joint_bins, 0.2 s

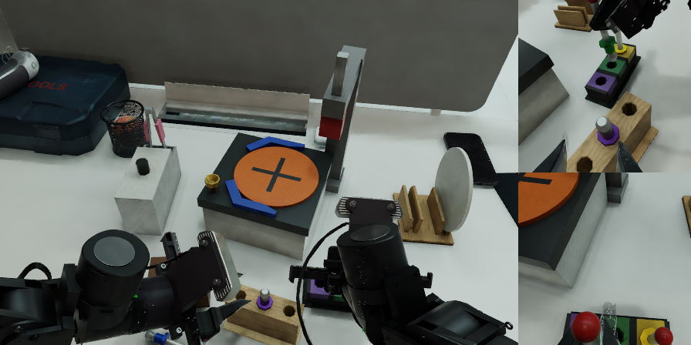R joints 41 71 40 -6 22 22, 316 -125 125, 78 19 -59, 17 -98 -9, 9. L joints -53 69 29 16 -2 16, 232 12 130, 56 -70 -45, -82 -52 -22, 31. Camera -26 -71 606, 70 15 -70, 20 -98 0

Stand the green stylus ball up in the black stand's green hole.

129 128 114 153 139 116 0 128 132 134 118 128 113 94
